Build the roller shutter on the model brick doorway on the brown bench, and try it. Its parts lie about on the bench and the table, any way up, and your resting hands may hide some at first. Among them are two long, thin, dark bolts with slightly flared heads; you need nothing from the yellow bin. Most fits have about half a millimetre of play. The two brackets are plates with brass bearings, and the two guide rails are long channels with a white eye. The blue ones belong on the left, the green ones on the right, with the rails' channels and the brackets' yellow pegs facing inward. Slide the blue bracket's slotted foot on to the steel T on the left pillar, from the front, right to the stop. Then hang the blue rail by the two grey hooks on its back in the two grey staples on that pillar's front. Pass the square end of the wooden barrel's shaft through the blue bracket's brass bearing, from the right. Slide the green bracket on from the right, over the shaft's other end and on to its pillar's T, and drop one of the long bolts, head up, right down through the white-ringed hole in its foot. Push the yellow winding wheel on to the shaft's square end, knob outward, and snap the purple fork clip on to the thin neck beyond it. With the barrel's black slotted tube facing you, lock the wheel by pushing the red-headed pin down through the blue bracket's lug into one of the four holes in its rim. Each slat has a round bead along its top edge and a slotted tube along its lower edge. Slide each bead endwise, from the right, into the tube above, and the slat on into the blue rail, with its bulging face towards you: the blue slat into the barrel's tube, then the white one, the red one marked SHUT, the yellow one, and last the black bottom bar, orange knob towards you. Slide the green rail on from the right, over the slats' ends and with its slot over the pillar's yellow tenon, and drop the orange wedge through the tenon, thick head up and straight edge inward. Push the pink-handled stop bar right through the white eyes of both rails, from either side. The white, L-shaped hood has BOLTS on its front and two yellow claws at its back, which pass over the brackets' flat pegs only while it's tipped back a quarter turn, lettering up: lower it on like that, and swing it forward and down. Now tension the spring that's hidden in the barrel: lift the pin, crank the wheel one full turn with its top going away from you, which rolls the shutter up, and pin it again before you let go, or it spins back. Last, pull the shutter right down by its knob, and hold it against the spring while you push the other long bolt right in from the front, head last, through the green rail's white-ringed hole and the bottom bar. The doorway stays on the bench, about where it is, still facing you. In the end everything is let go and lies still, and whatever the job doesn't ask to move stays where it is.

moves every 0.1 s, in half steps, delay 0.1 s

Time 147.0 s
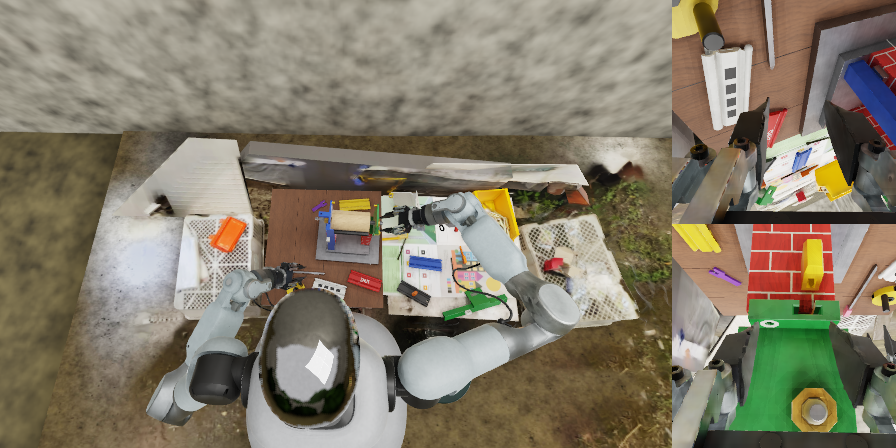C571 R538788345427568506491500400045e625710258 L471810305557577528508461592034e389762206

R487504495
R486504498
R484504499
R487504500
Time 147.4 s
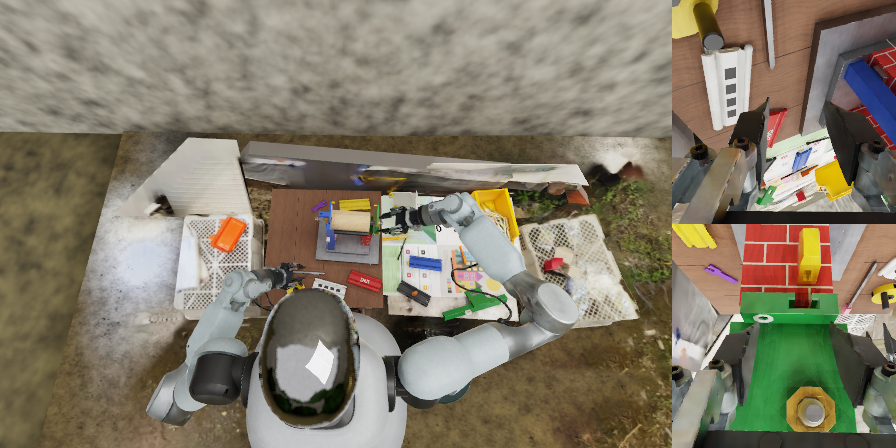C571 R535788344427568506491500400045e625711259 L471810305557577528508461592034e389762206

R488504499
R488504499
R488504497
R488502497
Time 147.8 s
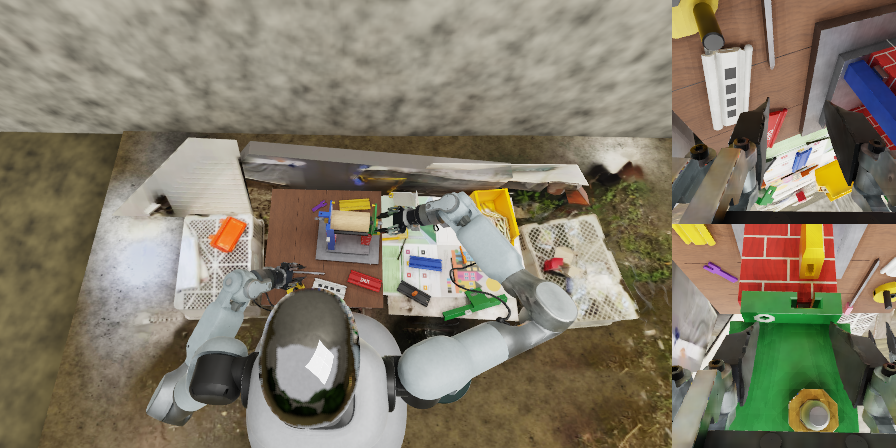C571 R533788345427568506491500400045e624711260 L471810305557577528508461592034e389762206

R488502497
R492504497
R495504498
R496504497
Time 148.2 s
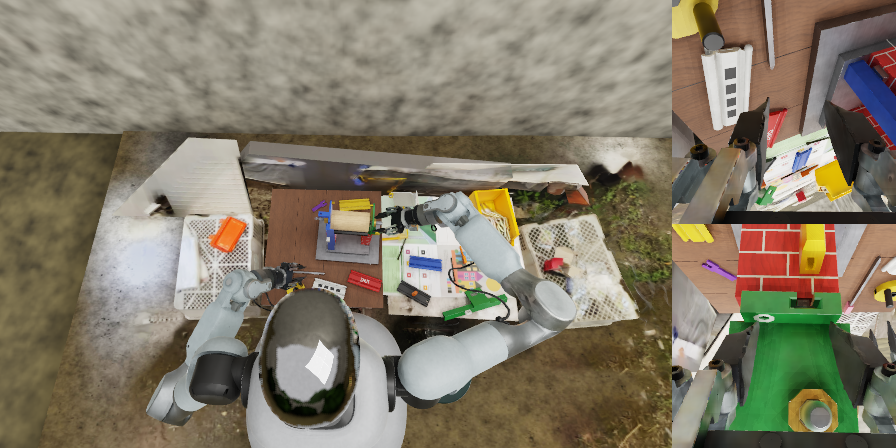C571 R532788345427568506491500400045e624711260 L471810305557577528508461592034e389762206

R498502496
R498502496
R498504496
R499504498
hold
R499504498
R499504498
R499504498
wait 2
R496502497
R495500498
R491500500
R490500498
R493500499
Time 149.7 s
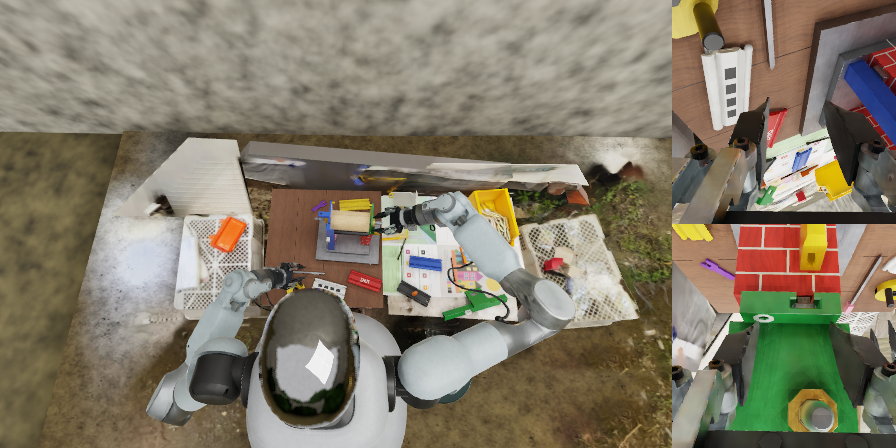C571 R531788345427568506491500400045e624711261 L471810305557577528508461592034e389762206

R495500498
R495500498
R495500498
R495500498
R495500498
R495500498
R495500498
R495500498
R495500498
R495500498
R495500498
R495500498
R503498496
R510496498
R522484496
R532474498
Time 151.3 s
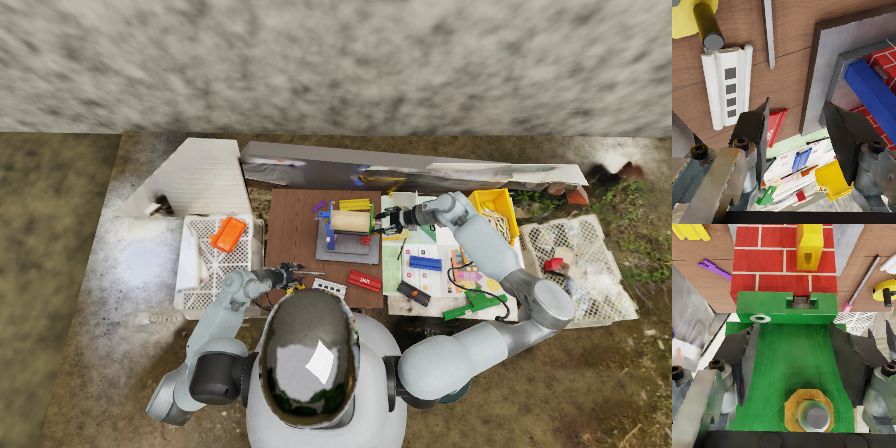C571 R531788344427568505492499400045e624711260 L471810305557577528508461592034e389762206

R547452502
R558436501
R540454505
R516482506
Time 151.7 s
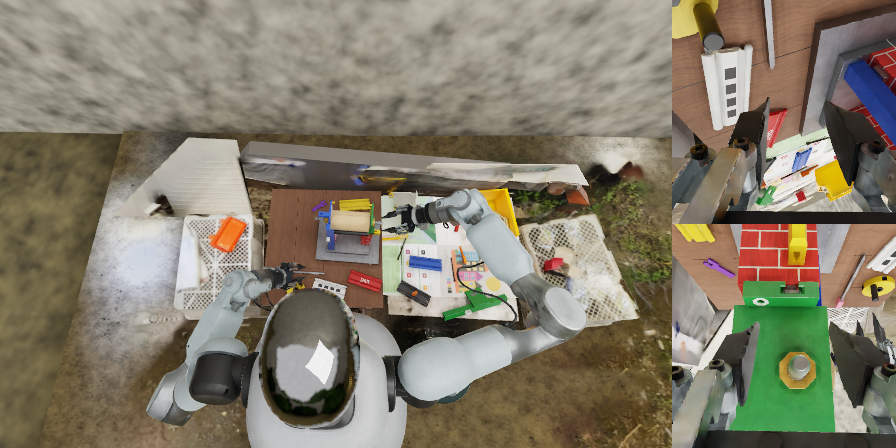C571 R539781342427568504492498400045e626708256 L471810305557577528508461592034e389762206

R501496502
R501496502
R503496501
R503496501
R501496502
R503496501
R503496501
R503496501
R503496501
R503496501
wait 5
R504508498497512499478
R508518494496524497478
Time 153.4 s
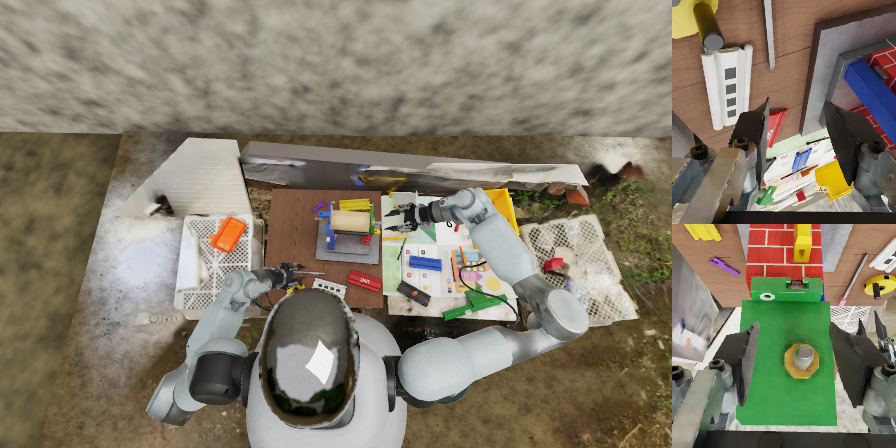C571 R541778343427568506492499400045e627707255 L471810305557577528508461592034e389762206

R514534482493534494483
R513540476490542493494
R513544472489544494500
R510544469489542496500
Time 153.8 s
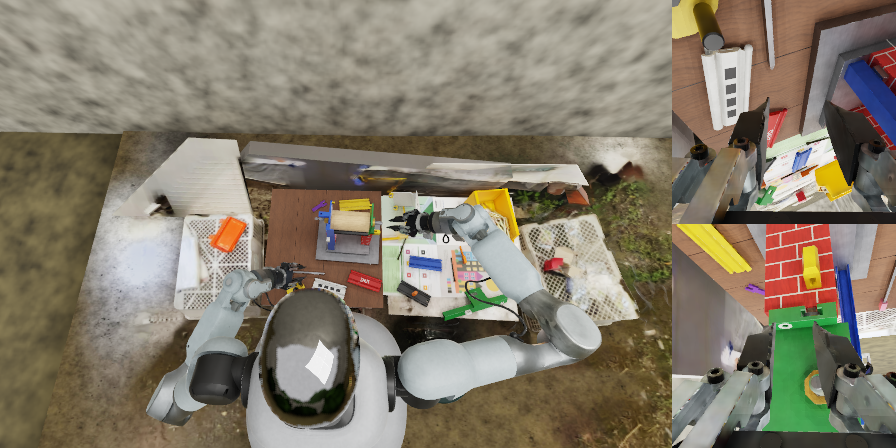C571 R545783344433571522466497406024e629704246 L471810305557577528508461592034e389762206

R511544471491544495500
R512546470490544493500
R510544469489542494500
R511544471489542496500
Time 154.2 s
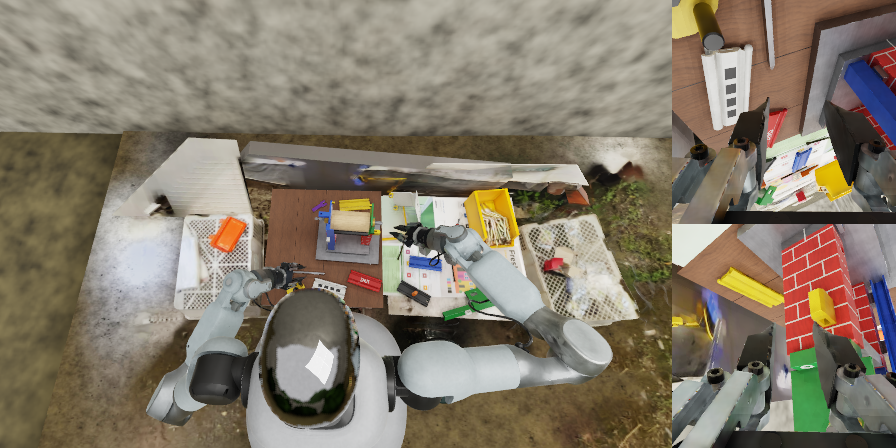C571 R550792341448575541433493426024e631701237 L471810305557577528508461592034e389762206

R511544471491544495500
R512544468490544493500
R508542470489542496500
R508542474489542496500
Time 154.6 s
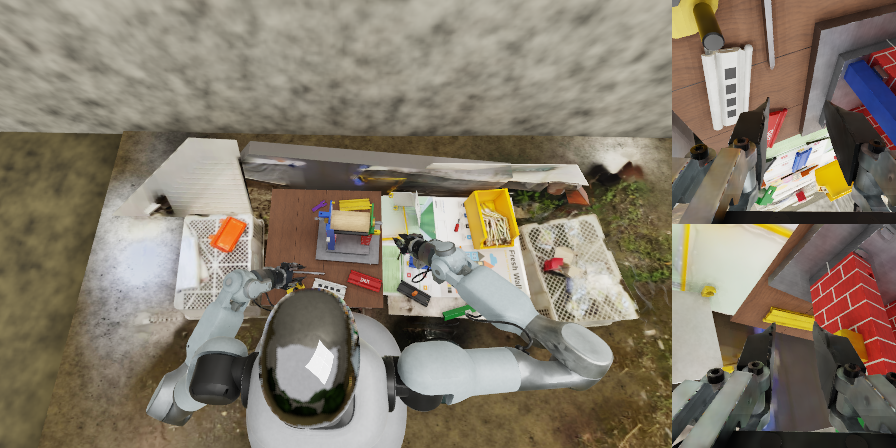C571 R555800337467579551411493454024e631702235 L471810305557577528508461592034e389762206

R508544474491544495500
R506542475491544495500
R502542472489542496500e489554523
R505540478492542497500e485562525
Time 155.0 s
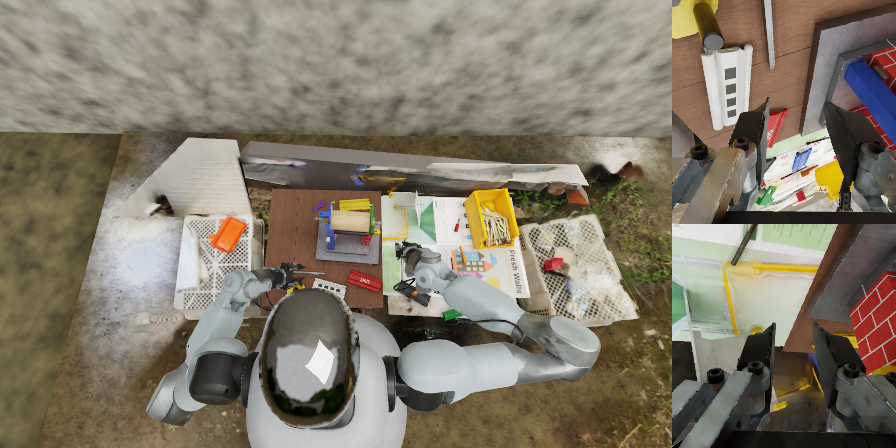C571 R560809333489584554401495487024e630708240 L471810305557577528508461592034e389762206

R506540480492544497500
R510542478491544495500
R508536483494540496500
R508532485494536496500
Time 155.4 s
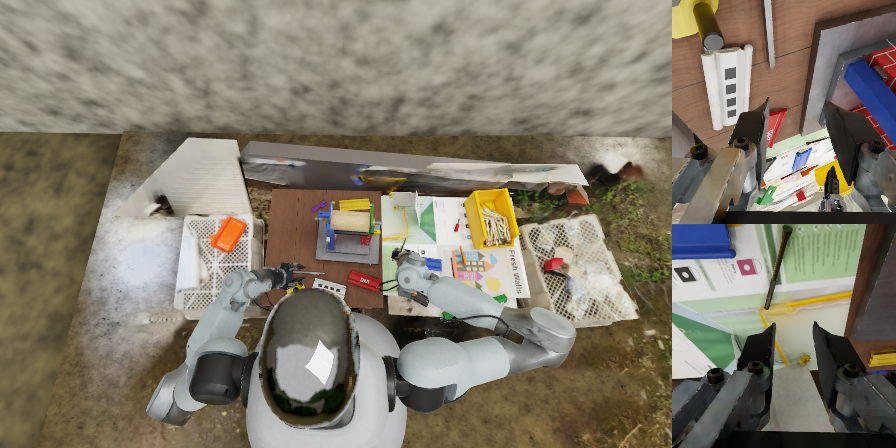C571 R563817329509586550402498521024e626719246 L471810305557577528508461592034e389762206

R507524490495526498500
R504518494496518500500
R503510496497508499500
R496504497
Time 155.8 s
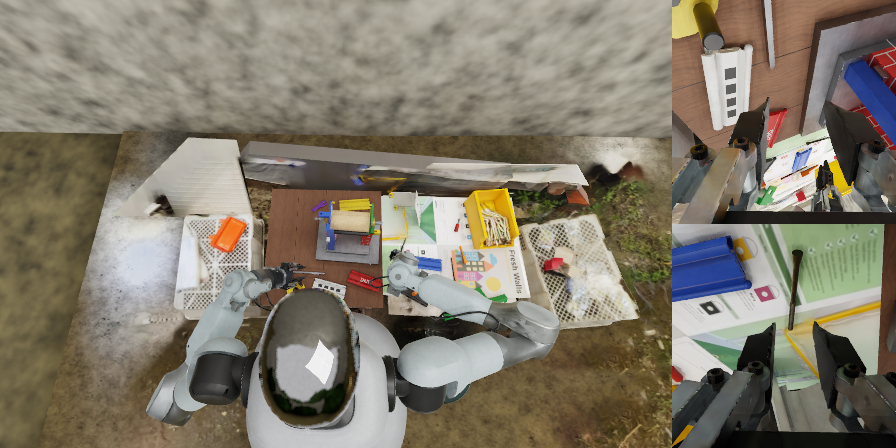C571 R565821328518588545407500537024e623726250 L471810305557577528508461592034e389762206

hold
R498502496
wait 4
R502526510
R505544520500502500500
R508550518
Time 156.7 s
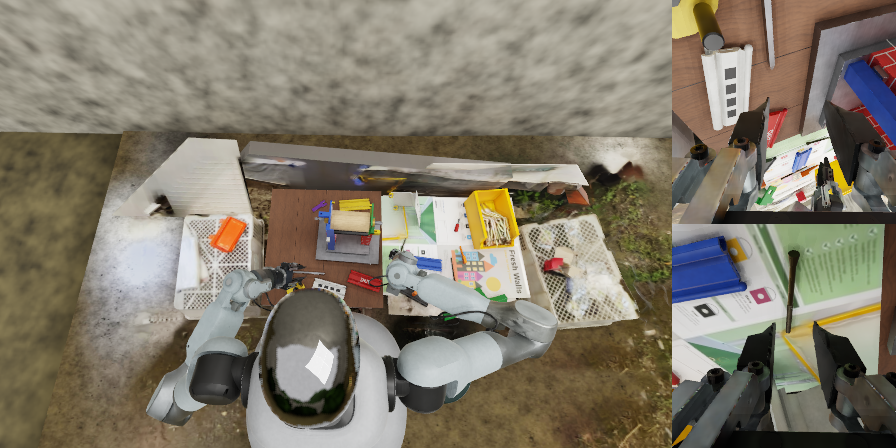C571 R564822329518588545407500537024e622727250 L471810305557577528508461592034e389762206

R508540516
R508532512
R505520506
R503518505
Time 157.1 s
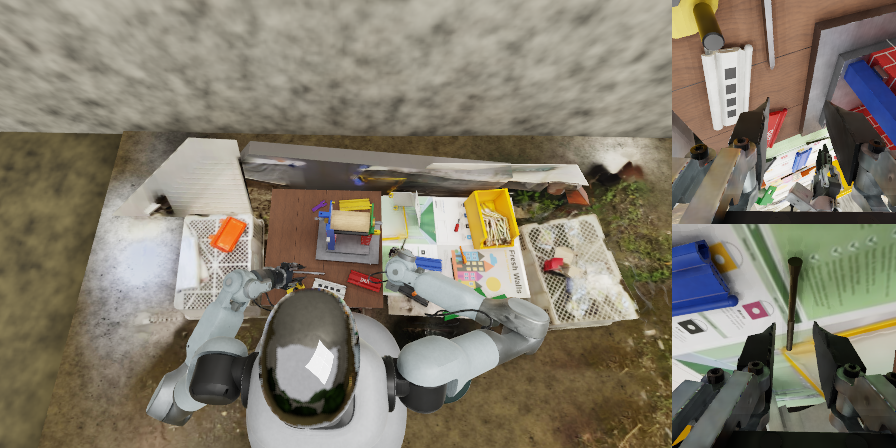C571 R566831332519588544408500539024e620731252 L471810305557577528508461592034e389762206

R501518506
R503518505
R504514503
R504512503
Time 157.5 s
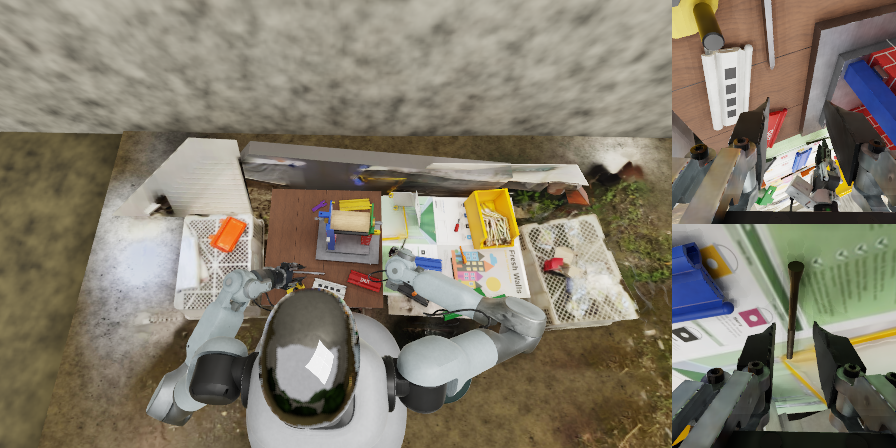C571 R566834334519588544408500539024e619732253 L471810305557577528508461592034e389762206

R502512504
R501512502
R501512502
R501508502
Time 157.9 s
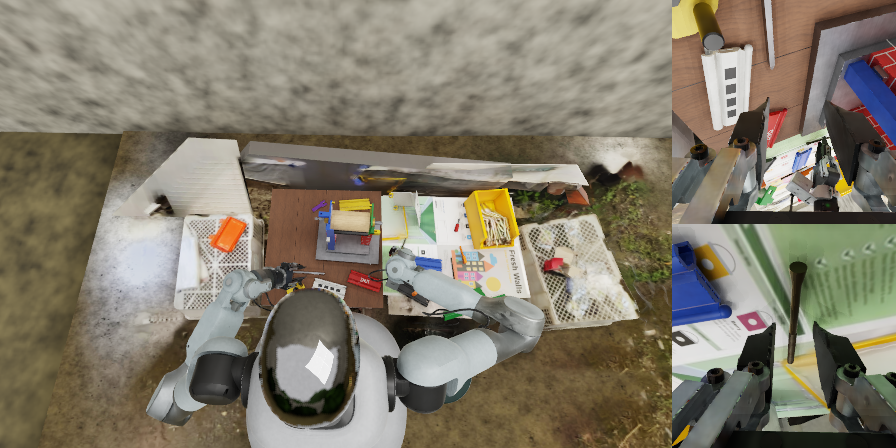C571 R567835335519587545408500539024e619733253 L471810305557577528508461592034e389762206

R499506498
R501506497
R501506497
R500506496
R500506496
R501506497
R501506497
R500506496
R500506496
R500506496
R500506496
R500506496
R501506497
R501504497498500501477
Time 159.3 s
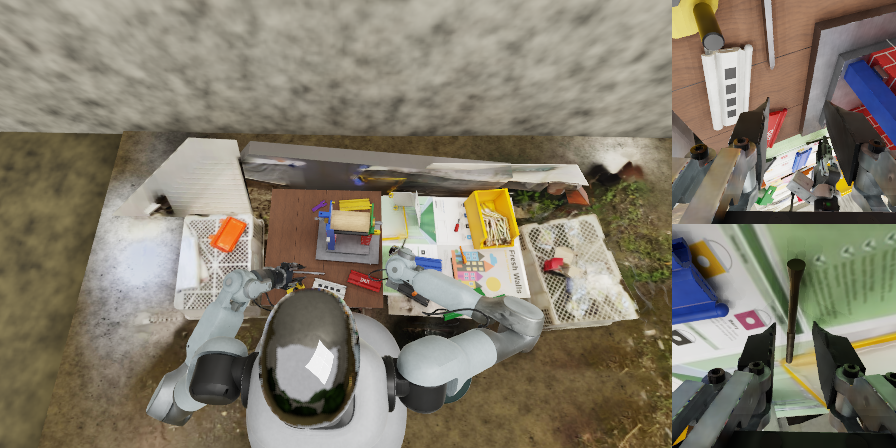C571 R567835335519587545408500539023e619733253 L471810305557577528508461592034e389762206

R500502496498500501477
R503502496499500498485
R502502499
hold
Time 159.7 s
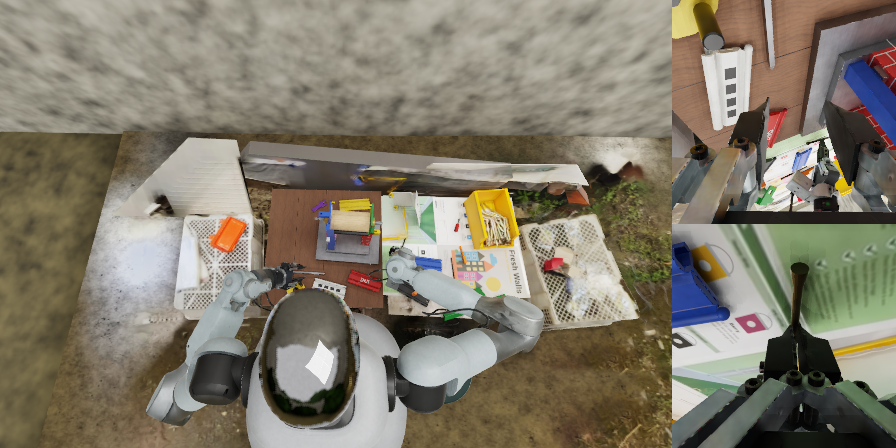C571 R567836335519588544408500538003e619733253 L471810305557577528508461592034e389762206

hold
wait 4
R499476498499502503498
R499450498
R496422511496506511498
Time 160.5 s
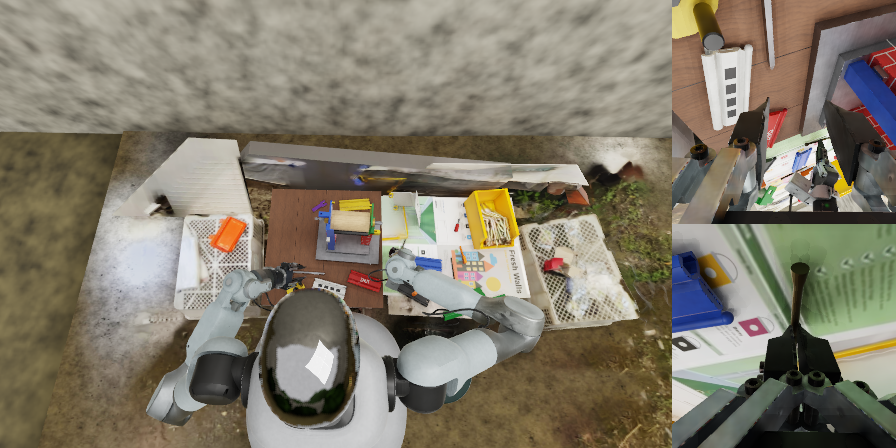C571 R567836333519588543408500539003e619733253 L471810305557577528508461592034e389762206

R489412519493512519498
R487416528490518525498
R481430526486522531498
R488436530487524533498
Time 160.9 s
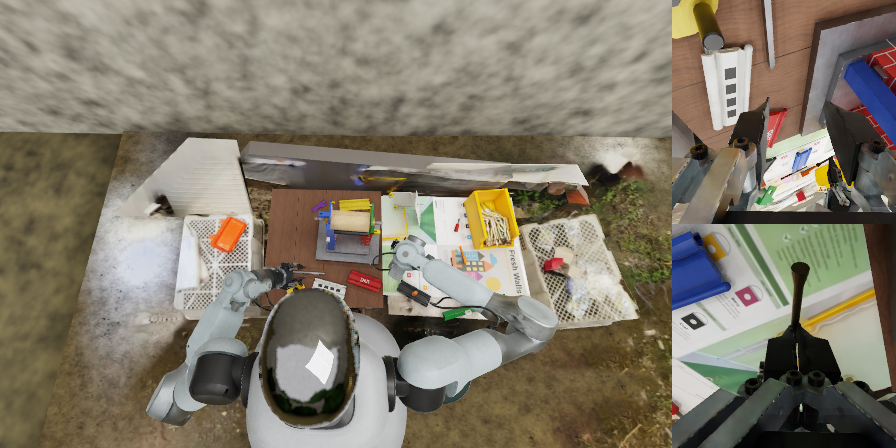C571 R563821333508594532413491549003e622726253 L471810305557577528508461592034e389762206

R492442530485526534498
R491444528484526532498
R492444530484526532498
R491446528484524532498
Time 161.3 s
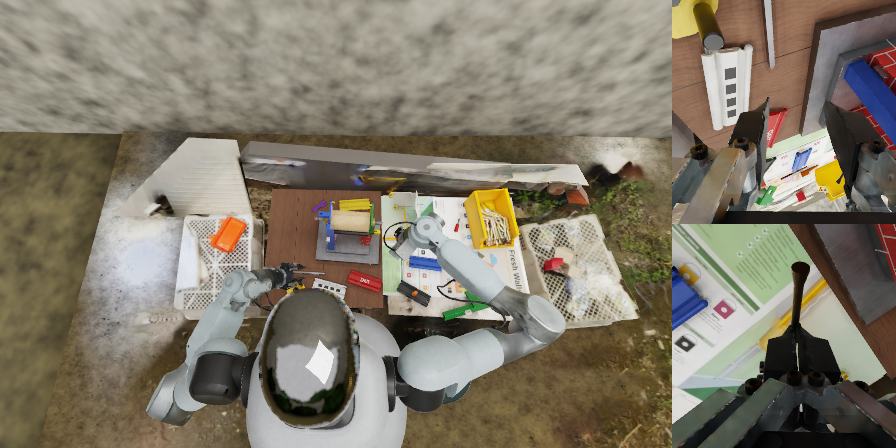C571 R559811336488598518428479566003e623723253 L471810305557577528508461592034e389762206

R493448528484526532498
R492448526482526533498
R492448526482526533498
R491448528485526534498
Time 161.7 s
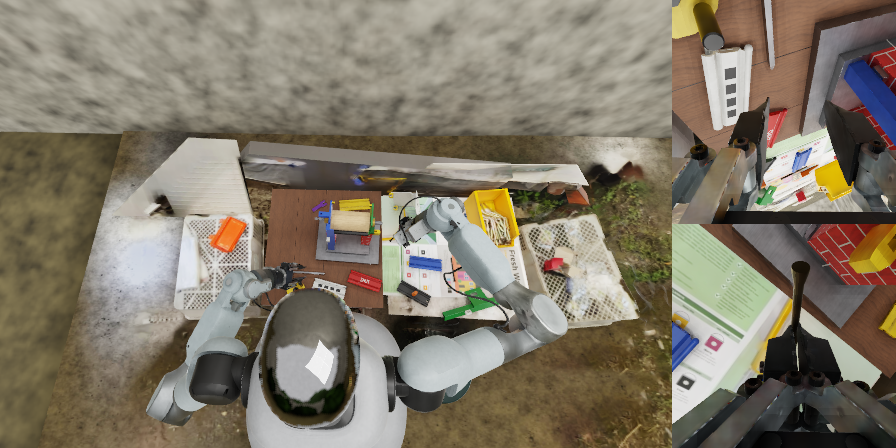C571 R555802338466594508447474581003e623722255 L471810305557577528508461592034e389762206

R488450526483526534498
R489450523482526533498
R489452523482526533498
R488452521482524533498
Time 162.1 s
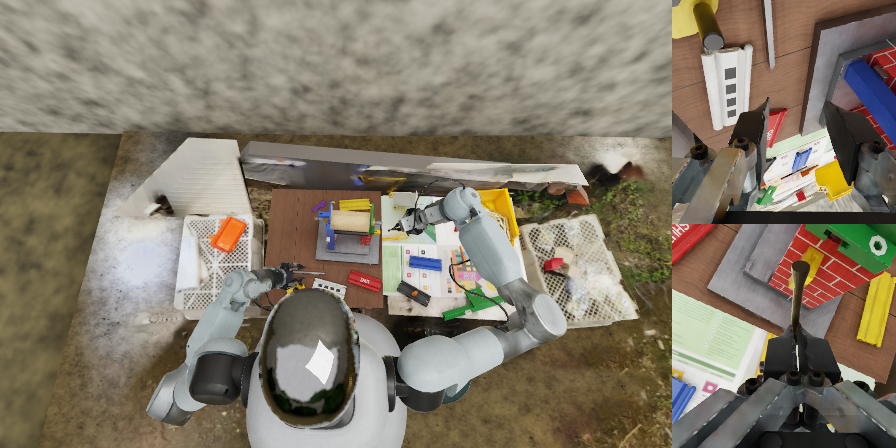C571 R551793341444583503470476592003e623722255 L471810305557577528508461592034e389762206

R487454519480524534498
R487454519480526534498e502492499
R489454519480526534498e505490496
R491456519481526531498
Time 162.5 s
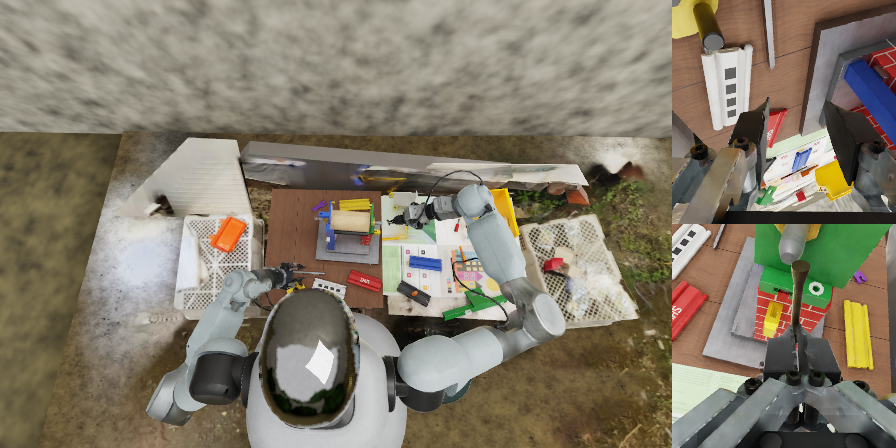C571 R546783344425566503492486599003e622723255 L471810305557577528508461592034e389762206

R490456520482526533498
R480472514488518521498
R472488511493510510498
R470486507499504507498
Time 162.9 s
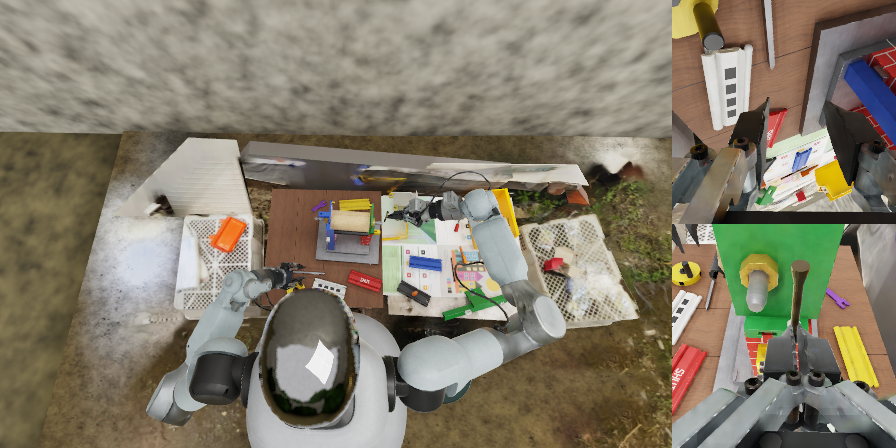C571 R542777347415552508509498600003e622724254 L471810305557577528508461592034e389762206

R474488506
R488492503
R495492503
R499492503
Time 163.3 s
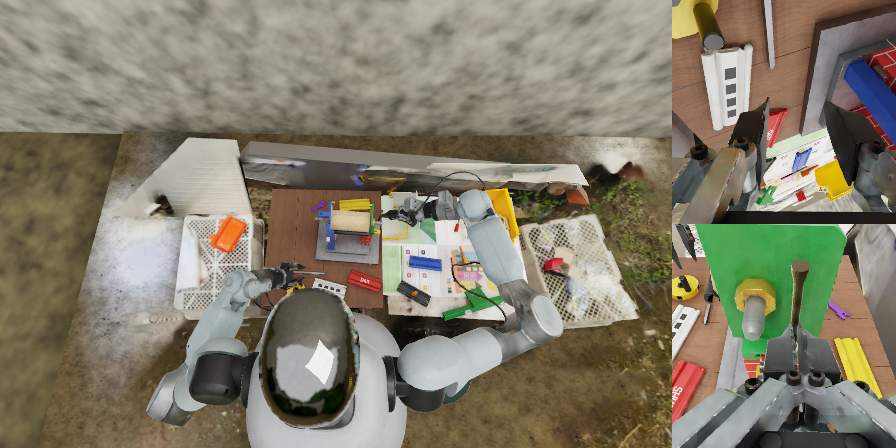C571 R538777347414550509510499600003e622725254 L471810305557577528508461592034e389762206

R500492504
R500492504
R500492504
R502492504
R502492504
R501494502
R501494502
R501494502
R501494502
R501494502
R501496502
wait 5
R488506508487500501498
R475510514477500502498
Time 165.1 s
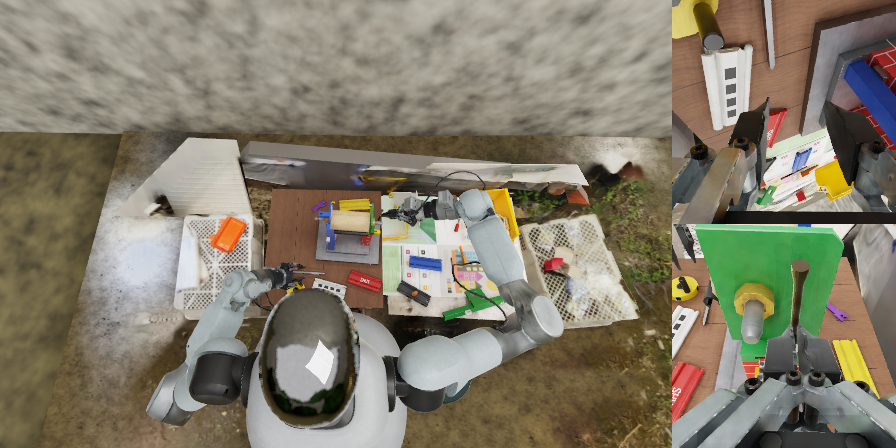C571 R538776348414550509510500599003e621725255 L471810305557577528508461592034e389762206

R476508511482500504498
R486510507488500503498
R487514506487500501498
R488512503491500500498
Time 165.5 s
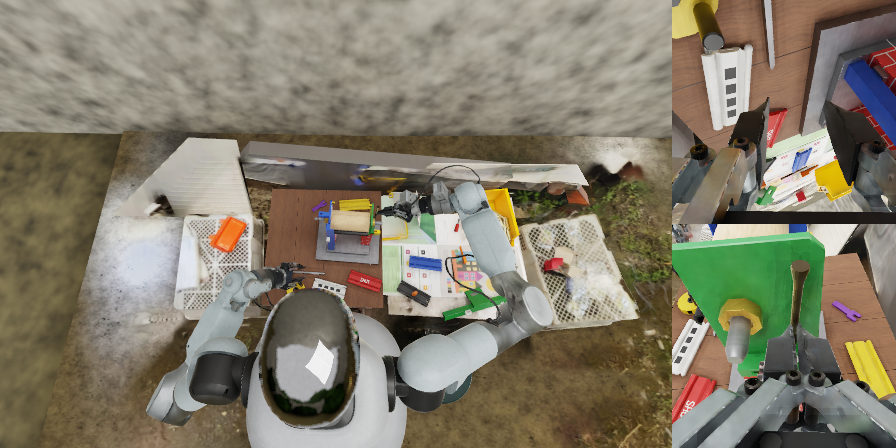C571 R534777350413549503510512599003e618728261 L471810305557577528508461592034e389762206

R496510502e499490512
R501510502e502486510
R504510503
R502508504503500501498
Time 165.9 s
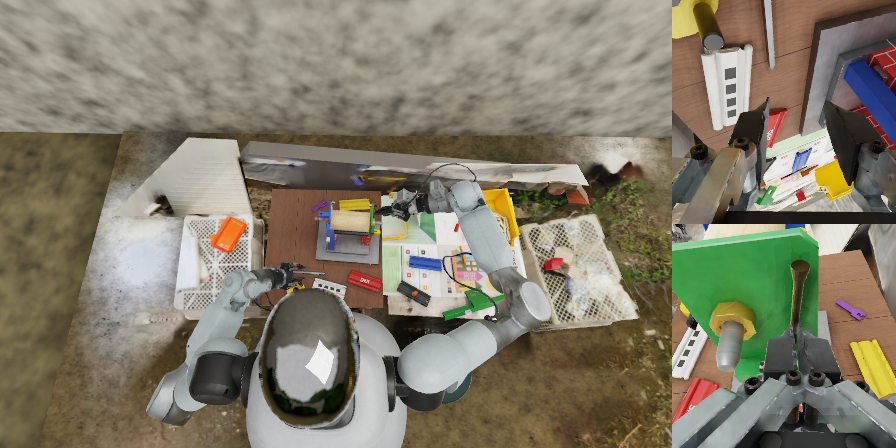C571 R533778350413549502510514598003e618727263 L471810305557577528508461592034e389762206

R499508498509500500498
R499512494514500498498
R501512493512500497498
R500514491510500498498
